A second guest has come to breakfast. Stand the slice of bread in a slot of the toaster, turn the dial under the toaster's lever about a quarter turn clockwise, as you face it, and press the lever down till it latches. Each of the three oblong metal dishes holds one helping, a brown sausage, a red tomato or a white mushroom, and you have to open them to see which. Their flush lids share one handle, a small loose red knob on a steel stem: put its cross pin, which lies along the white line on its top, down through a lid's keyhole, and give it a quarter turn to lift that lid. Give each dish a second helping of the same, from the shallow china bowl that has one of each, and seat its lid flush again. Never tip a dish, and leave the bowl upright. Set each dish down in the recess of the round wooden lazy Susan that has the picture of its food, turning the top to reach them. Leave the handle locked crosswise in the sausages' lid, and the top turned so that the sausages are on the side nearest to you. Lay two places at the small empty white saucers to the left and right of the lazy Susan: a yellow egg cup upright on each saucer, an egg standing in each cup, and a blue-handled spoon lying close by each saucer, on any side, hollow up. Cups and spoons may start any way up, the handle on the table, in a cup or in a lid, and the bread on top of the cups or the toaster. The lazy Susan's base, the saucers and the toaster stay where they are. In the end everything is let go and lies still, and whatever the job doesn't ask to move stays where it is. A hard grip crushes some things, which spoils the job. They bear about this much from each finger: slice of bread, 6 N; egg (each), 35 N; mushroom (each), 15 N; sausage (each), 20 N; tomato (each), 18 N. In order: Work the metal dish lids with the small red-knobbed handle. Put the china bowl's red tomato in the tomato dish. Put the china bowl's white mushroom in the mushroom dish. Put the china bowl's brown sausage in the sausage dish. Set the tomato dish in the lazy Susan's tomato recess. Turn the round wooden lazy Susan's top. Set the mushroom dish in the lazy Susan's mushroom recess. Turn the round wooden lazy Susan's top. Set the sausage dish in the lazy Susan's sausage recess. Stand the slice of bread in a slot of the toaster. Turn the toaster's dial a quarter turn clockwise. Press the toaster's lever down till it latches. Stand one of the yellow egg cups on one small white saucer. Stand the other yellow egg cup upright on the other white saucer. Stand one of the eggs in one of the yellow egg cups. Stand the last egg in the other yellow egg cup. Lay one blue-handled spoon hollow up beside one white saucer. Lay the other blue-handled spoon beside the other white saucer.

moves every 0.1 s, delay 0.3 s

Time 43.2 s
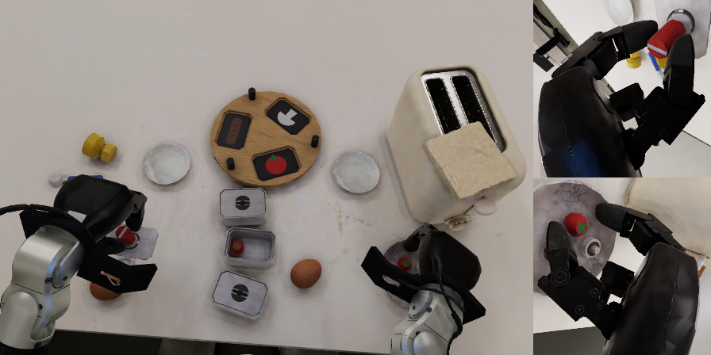C563 R562667297482597519539490591033e565643230 L455644298499600495457495410018e431633241

R499502498499500501489
R499502499499500501489
R499501499500500501491
R499501499500500501495
R499501499499500500495
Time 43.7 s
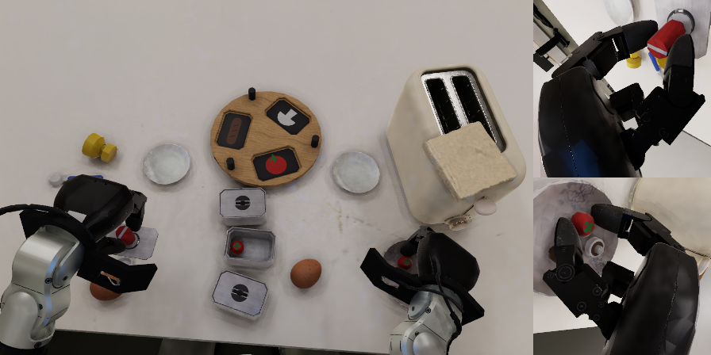C563 R562667296482597517540491591021e564643230 L455644298499600495457495410018e431633241

R499499500499500500495
R500497501499500500505
R500492501
R500487502
R501478501
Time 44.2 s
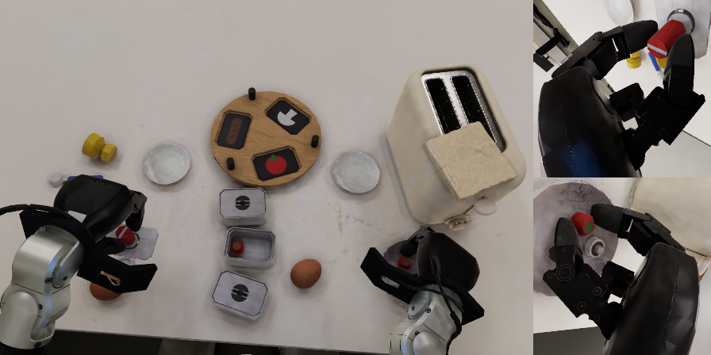C563 R562667296481597517540492591021e565643230 L455644298499600495457495410018e431633241

R501471500
R501478500
R500487502
R501495502
R502495503
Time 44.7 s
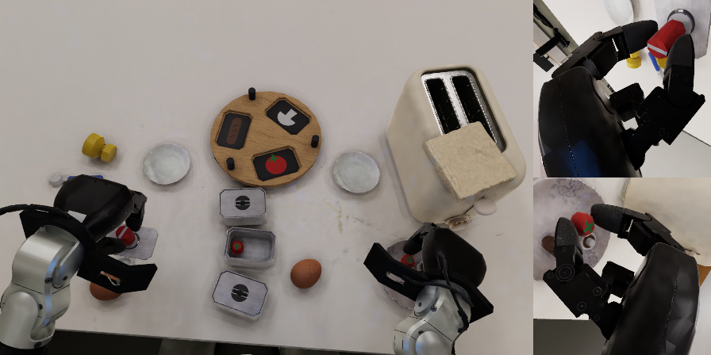C563 R562660295480597515539494592021e568641232 L455644298499600495457495410018e431633241

R502495502503500498500
R502496502
R502496502
R502498502
hold
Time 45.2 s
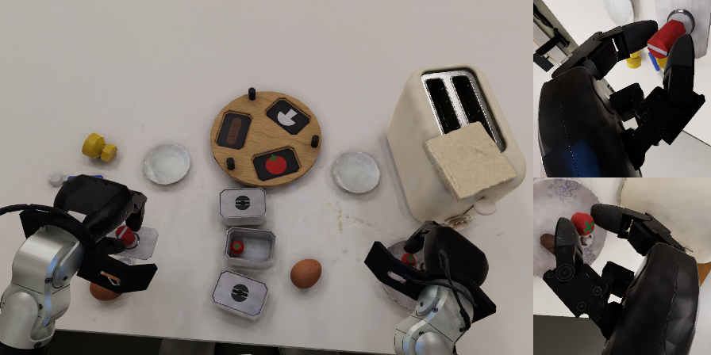C563 R562660295480597515539493592021e568641233 L455644298499600495457495410018e431633241

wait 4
R489500500499492500500
R479499501499484499500
R470500500499478499500
R467500500499476499500
R467500500499476499500
